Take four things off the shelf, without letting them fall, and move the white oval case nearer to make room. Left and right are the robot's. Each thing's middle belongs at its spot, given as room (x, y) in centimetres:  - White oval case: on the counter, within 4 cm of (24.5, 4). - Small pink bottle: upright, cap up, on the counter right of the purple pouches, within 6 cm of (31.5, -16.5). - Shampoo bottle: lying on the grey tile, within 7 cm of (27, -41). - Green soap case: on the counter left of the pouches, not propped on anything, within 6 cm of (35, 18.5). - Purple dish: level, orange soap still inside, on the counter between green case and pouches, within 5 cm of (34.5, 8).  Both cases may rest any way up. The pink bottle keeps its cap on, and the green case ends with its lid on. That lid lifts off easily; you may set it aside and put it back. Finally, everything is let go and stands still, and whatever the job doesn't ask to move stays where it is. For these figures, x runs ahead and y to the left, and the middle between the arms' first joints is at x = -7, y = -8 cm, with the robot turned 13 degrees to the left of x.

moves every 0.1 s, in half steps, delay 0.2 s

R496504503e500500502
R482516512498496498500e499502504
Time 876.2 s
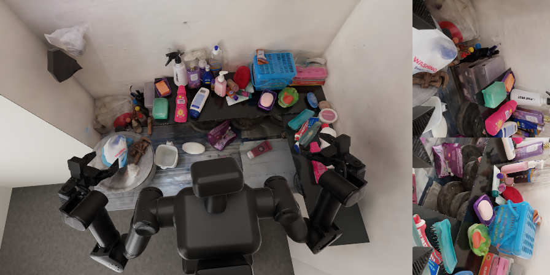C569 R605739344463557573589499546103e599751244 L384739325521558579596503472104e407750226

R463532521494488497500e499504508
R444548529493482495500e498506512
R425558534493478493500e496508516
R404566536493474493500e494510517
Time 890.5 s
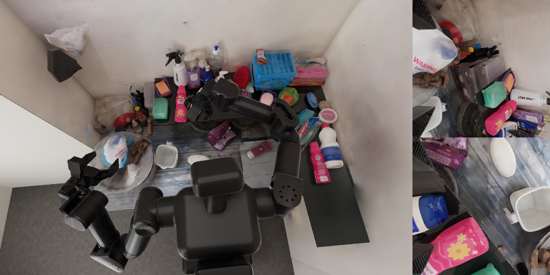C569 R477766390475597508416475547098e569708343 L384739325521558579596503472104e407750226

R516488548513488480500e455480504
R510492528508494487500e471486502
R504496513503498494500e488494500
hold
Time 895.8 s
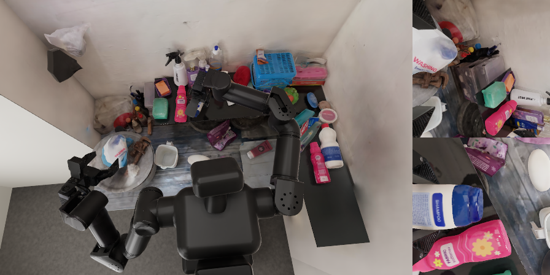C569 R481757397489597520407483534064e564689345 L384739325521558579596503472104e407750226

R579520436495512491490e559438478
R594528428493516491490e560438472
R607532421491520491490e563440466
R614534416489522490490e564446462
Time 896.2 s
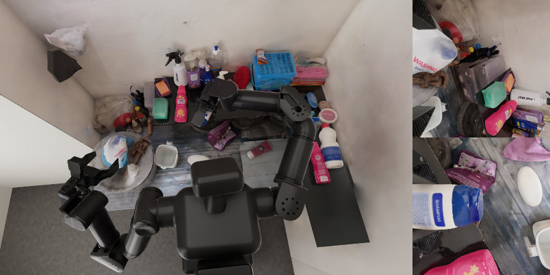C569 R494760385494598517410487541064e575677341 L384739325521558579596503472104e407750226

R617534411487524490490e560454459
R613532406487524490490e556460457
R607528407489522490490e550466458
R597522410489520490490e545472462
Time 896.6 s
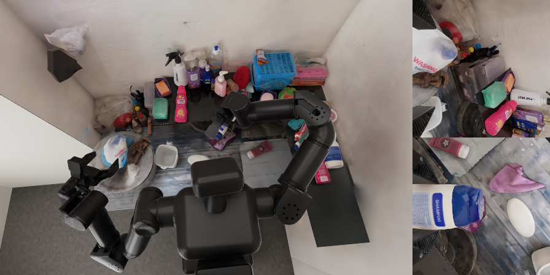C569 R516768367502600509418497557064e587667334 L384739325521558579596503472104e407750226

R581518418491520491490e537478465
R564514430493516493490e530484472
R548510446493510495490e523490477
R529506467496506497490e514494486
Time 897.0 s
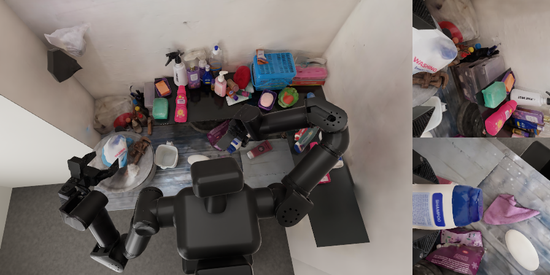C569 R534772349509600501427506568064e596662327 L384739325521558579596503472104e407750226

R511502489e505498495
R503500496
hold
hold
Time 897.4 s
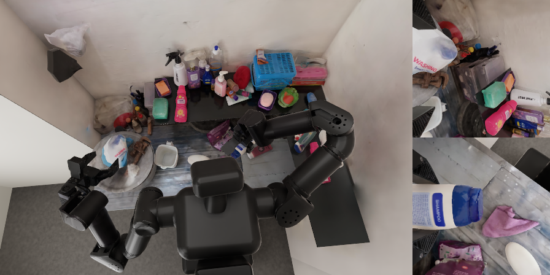C569 R539773344510599499430508571064e599661324 L384739325521558579596503472104e407750226

hold
R504510503500502502490e502506502
R510536513501508504490e507520505
R523574523505514509490e515542512
R541610524507518509490e522562513
R567638515507520507490e529576510
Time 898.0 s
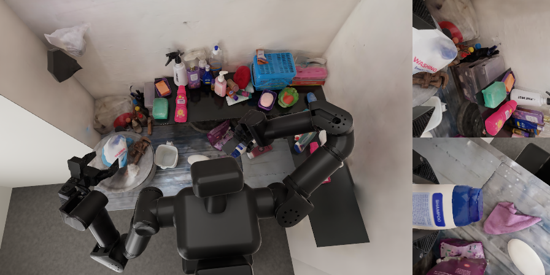C569 R540778347507600501432504573064e600664325 L384739325521558579596503472104e407750226

R587658497509520507490e534584504
R610666474508520503490e537588495
R626662446506516499490e536588487
R629648426508512497490e535582480
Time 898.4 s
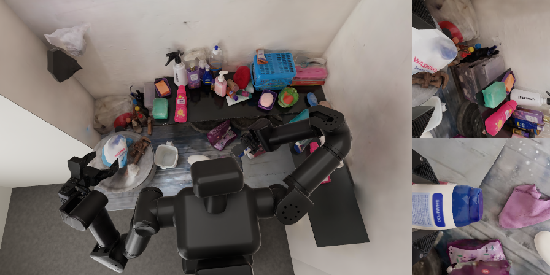C569 R552805352500599511441491581064e606678326 L384739325521558579596503472104e407750226

R625626408505508495490e531572476
R608598403503504494490e525558475
R583570418501500494490e519544478
R552542442e512526487
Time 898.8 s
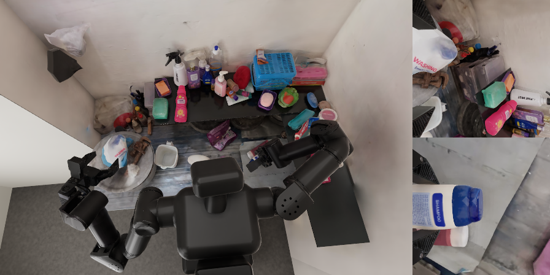C569 R575831340502598519447485583064e612692322 L384739325521558579596503472104e407750226

R522518475e505512495
R505504495
hold
hold
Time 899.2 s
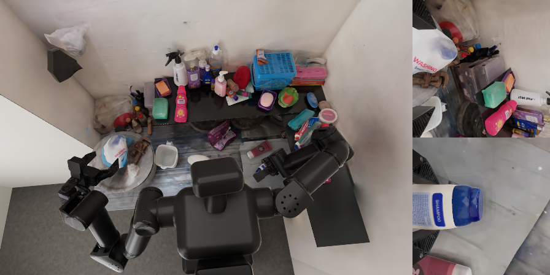C569 R584838331504598519446487583064e614697320 L384739325521558579596503472104e407750226

hold
R500510498
R500518498
R498518498
R498514500e510520485
R498508500502500500536e512514483
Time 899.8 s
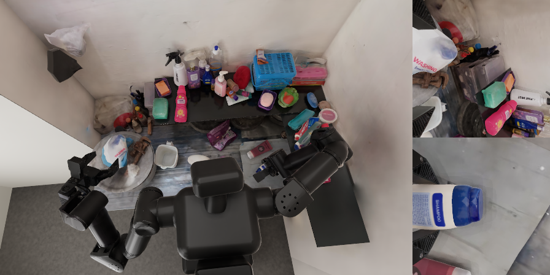C569 R585840331504598519447487583064e614699319 L384739325521558579596503472104e407750226

R501504496502502500536
R497502496500500500532
R496500497498500502516
hold
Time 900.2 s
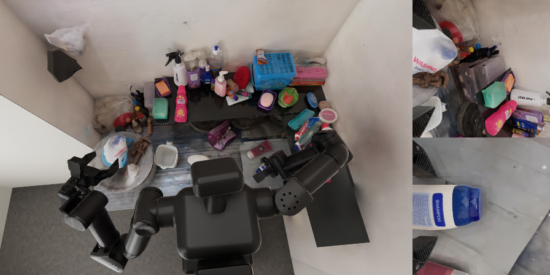C569 R585842331504598520446486583088e615701318 L384739325521558579596503472104e407750226

hold
hold
hold
R503490496
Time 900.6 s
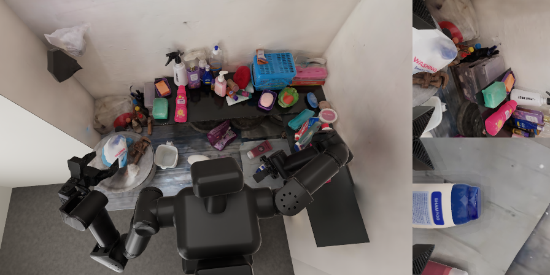C569 R584841331504598519446486583099e616700318 L384739325521558579596503472104e407750226

R503478496
R502470498
R502468500e524482471
R502468500e527486463
R500470498
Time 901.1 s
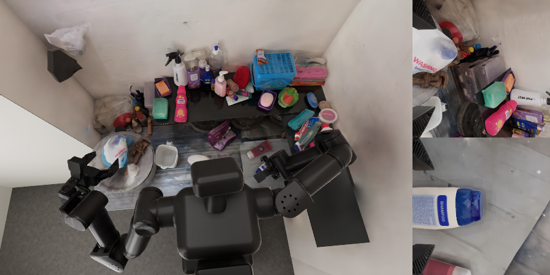C569 R585837330504598518446487583099e617697316 L384739325521558579596503472104e407750226

R500468500
R502468500
R502478502e516492474
R499490504e513502480
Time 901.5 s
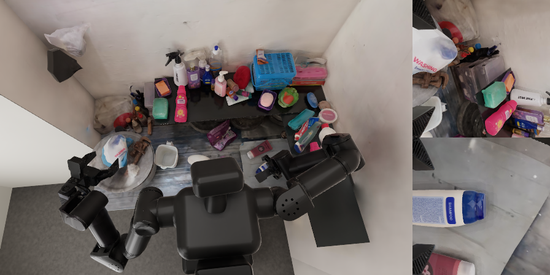C569 R585831329504598518447487583099e621694310 L384739325521558579596503472104e407750226

hold
hold
hold
hold
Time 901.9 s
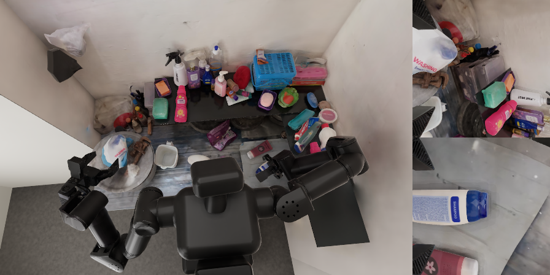C569 R586829330504598519447486583099e623692307 L384739325521558579596503472104e407751226

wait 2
L500500502e500500500
L499502508e499502504
L498504516502498498500e501504506
L499504524504496497500e503508510
L500506530507496495500e502510514
L501508538507496493500e504512519
L500510544507496493500e501512522
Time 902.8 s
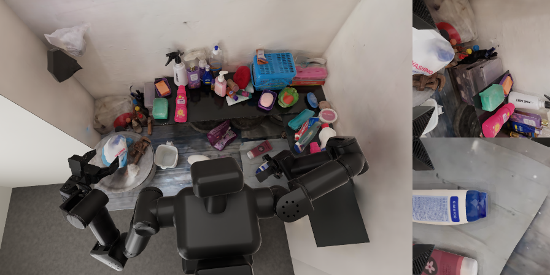C569 R585829330504598519446486583099e623692307 L383740328520556580596503474104e407751228

L501510551509496493500e501514524
L505510555509494493500e502514529
L508512560507492491500e502516533
L512512564507494491500e501516534
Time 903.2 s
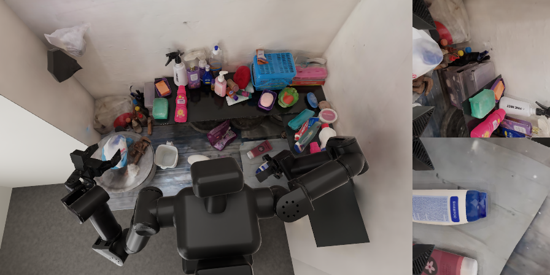C569 R585829330504598519446486583099e623692307 L383742337519551584597500478104e407754232

L513512566507494491500e501516536
L517514569508492489500e503516539
L523516572506492489500e503514541
L527518570503494490500e502514545
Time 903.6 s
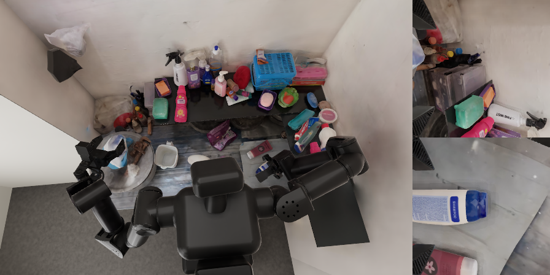C569 R585829330504598519446486583099e623692307 L385745350517545588599495484104e407757239

L531516571503494490500e502512547
L537516569501494490500e504512547
L542518566499494492500e504510549
L546514565499494494500e504508549
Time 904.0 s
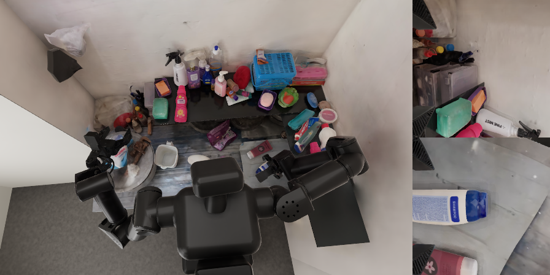C569 R585829330504598519446486583099e623692307 L389749364514542589599489490104e408759247

L550514561497496494500e504508549
L551514557497496496500e503506551
L553514553496498497500e506504549
L558514548494498497500e506502549
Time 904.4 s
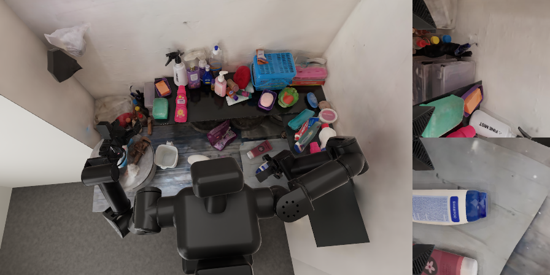C569 R585829330504598519446486583099e623692307 L398753376511544589599484495104e409761256

L557510544492498499500e503500551
L555508540494498501500e504498549
L554504535494500503500e504498545
L553506529493500505500e504496543
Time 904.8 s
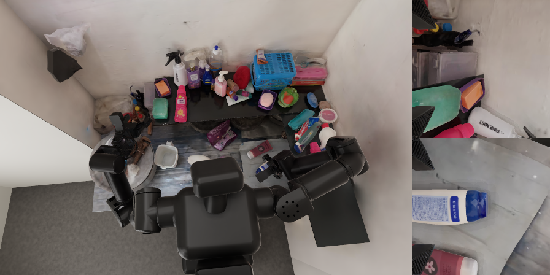C569 R585829330504598519446486583099e623692307 L408756385509548587599484499104e410761265

L549502527493500507500e504496543
L548502520493502507500e505496539
L544500518495502507500e505496537
L538498515497500508500e506496531
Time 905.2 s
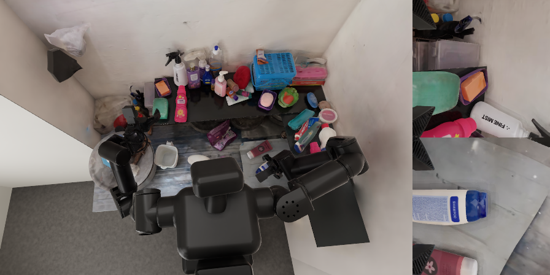C569 R585829330504598519446486583099e623692307 L418758390506553584599488501104e410761273

L537498513495500507500e506494531
L533498510495502507500e504494531
L527496510497502508500e505494527
L521496507497502508500e503496521
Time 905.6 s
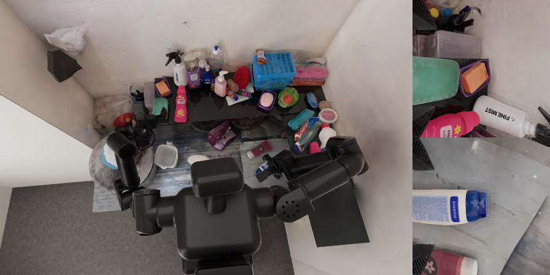C569 R585829330504598519446486583099e623692307 L425758393502557582600494502104e411759280

L520496505497502506500e504496517
L516496504499500506500e502496512
L512498504e503498508
L508498501e501498504
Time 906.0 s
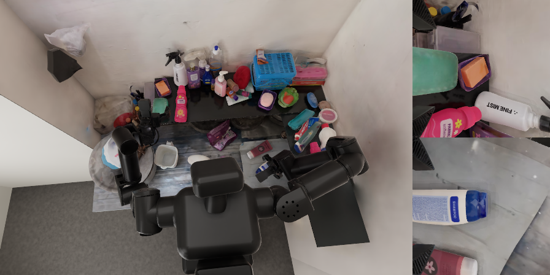C569 R585829330504598519446486583099e623692307 L428757394500559581600499501104e412758284

L504498501e499498504
hold
hold
hold
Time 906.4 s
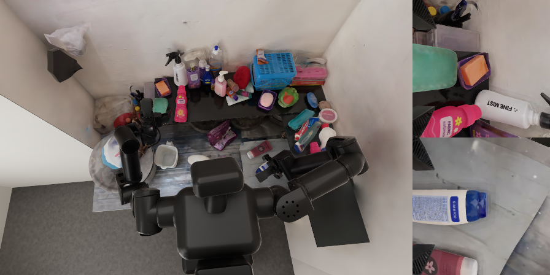C569 R585829330504598519446486583099e623692307 L430757394499559581600500501104e412758284

hold
L500512500500500500486
L500524502500500500486
L500534498498500502488e462490467
L503534496498500502494e454486466
L497540494
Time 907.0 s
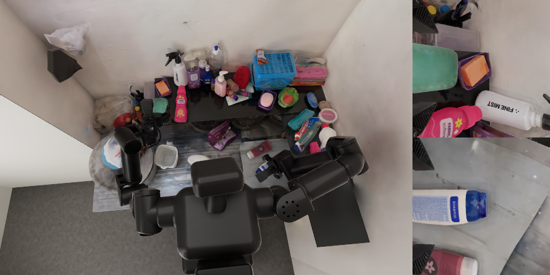C569 R585829330504598519446486583099e623692307 L430759395499558582600499502093e411758282

L499530494
L501522496
L502518498e480492483
L502514498500500500460e481490487
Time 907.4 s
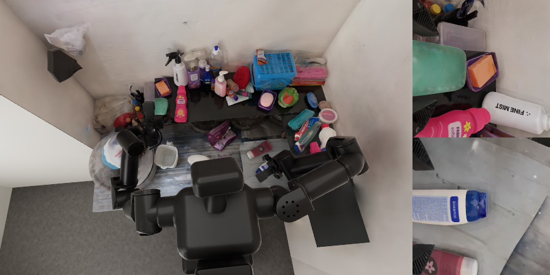C569 R585829330504598519446486583099e623692307 L429765395498559581600500502090e405757277

L499512496498502500460
L500506498498502500460
L498504498498500500460
L498504498498500500460
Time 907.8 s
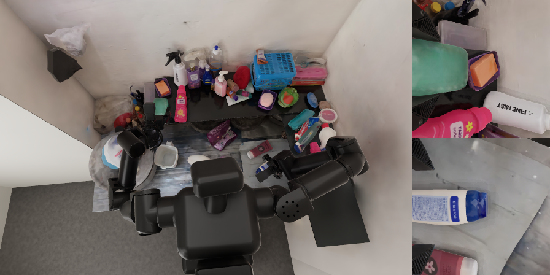C569 R585829330504598519446486583099e623692307 L430766395499558581600500501078e403755276

L498504498500500500460
L498492500
L500482498
L500470500
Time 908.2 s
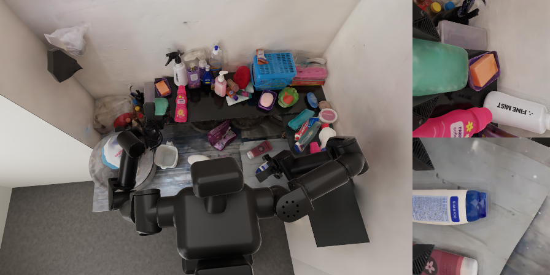C569 R585829330504598519446486583099e623692307 L430766394499558581600500501078e403755276

L497464504
L497462506e481480520
L496466503e476476517
L494468503
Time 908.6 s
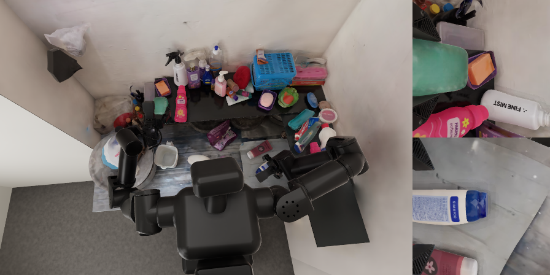C569 R585829330504598519446486583099e623692307 L430761394499559581600500501078e403754279

L498468502
L499480504
L497492504e487488504
Le488490500
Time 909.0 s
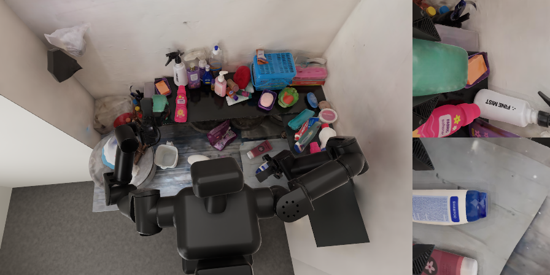C569 R585829330504598519446486583099e623692307 L430755394499559581600500501078e400751282

hold
hold
hold
hold
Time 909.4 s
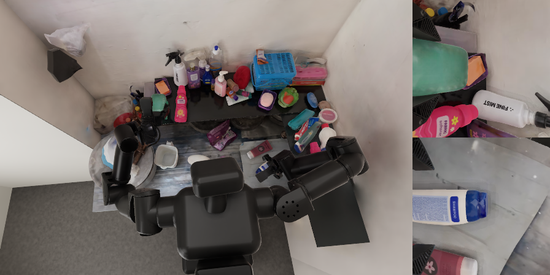C569 R585829330504598519446486583099e623692307 L429755394499558581600500501078e398750282

hold
L506498499e499498504
L525492497503502504490e496496503
L547486494507504509490e491492505
L573482485509506509490e487488504
L591484472511510510490e483484504
L605490453511512508490e480482499
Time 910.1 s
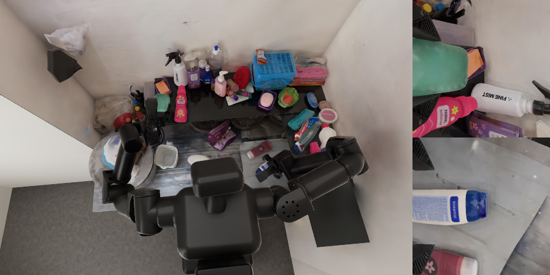C569 R585829330504598519446486583099e623692307 L436753393498556583600503500078e397749282

L609498436509512505490e478480497
L608508417506514503490e478480497
L598516402502512500490e478480495
L583522392497510496490e479480493
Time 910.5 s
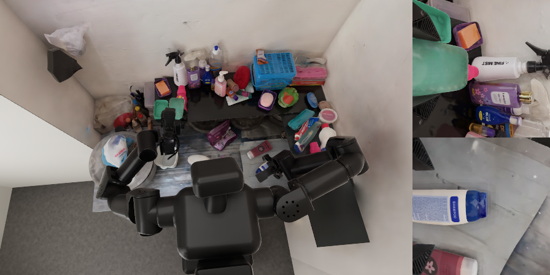C569 R585829330504598519446486583099e623692307 L456751384502550587600506494078e393746282

L569524390493510493490e479480493
L550522398491508493490e481480491
L534518410489504494490e485484494
L521514430491502495490e488488496
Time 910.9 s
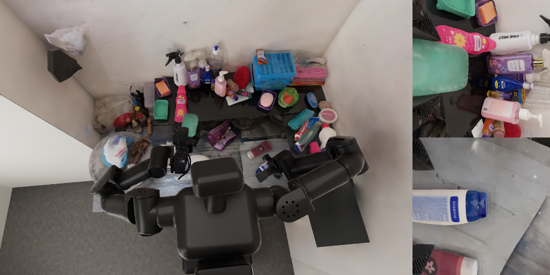C569 R585829330504598519446486583099e623692307 L472755363509552585599502488078e389742281

L514506457494502497490e493492495
L502502482e496496497
hold
hold
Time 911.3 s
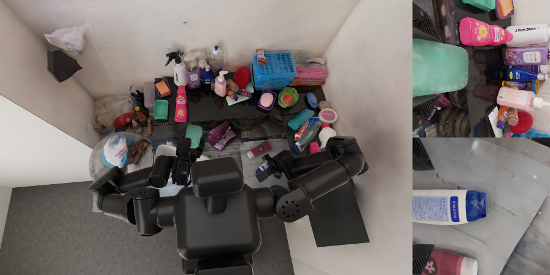C569 R585829330504598519446486583099e623692307 L476758351512556582599498487078e387740280

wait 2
L499504504e498500498
L500522514497496496490e504504499
L498550530493490495490e512514502
L499578540489484494490e522522505
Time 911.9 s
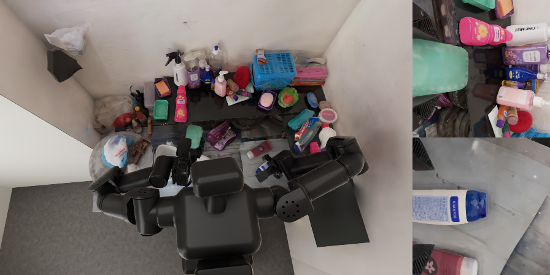C569 R585829330504598519446486583099e623692307 L476758351512556582599497487078e388740280

L500600544487482492490e527530506
L500618546487480492490e531532506
L498634544486480496490e537536507
L499646536488482498490e544538506
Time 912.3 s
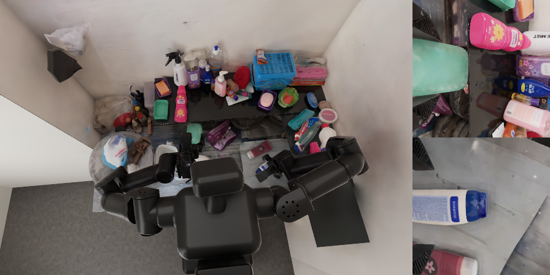C569 R585829330504598519446486583099e623692307 L475774360506561579600492499078e392744281

L498650528492482501490e546538504
L498652516494486503490e548536504
L501644508497492506490e548534502
L500630502501494508490e548532502
